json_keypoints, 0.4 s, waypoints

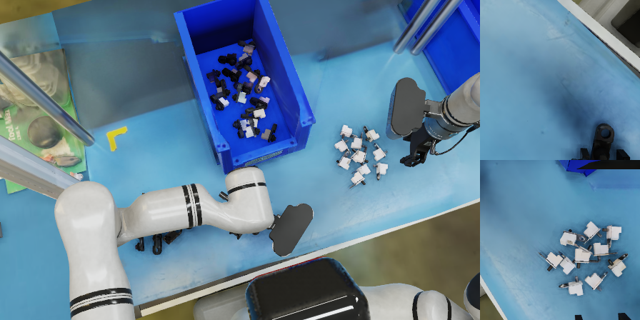R 265 -353 118, 0 0 -100, 86 -52 0, 44. L 236 7 19, 0 0 -100, -63 78 0, 36. Camera 134 53 908, 26 -8 -96, -30 -95 0
{"right": {"points": [265.0, -352.6, 237.8, 238.1, -336.5, 117.6, 292.7, -369.7, 117.9]}, "left": {"points": [235.6, 7.8, 139.1, 218.2, 29.1, 19.0, 253.2, -14.3, 19.2]}}

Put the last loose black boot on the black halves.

{"right": {"points": [264.8, -352.9, 237.7, 237.6, -336.4, 117.6, 292.9, -370.0, 117.9]}, "left": {"points": [234.9, 7.1, 134.3, 228.9, 14.5, 14.3, 241.5, -1.0, 14.4]}}
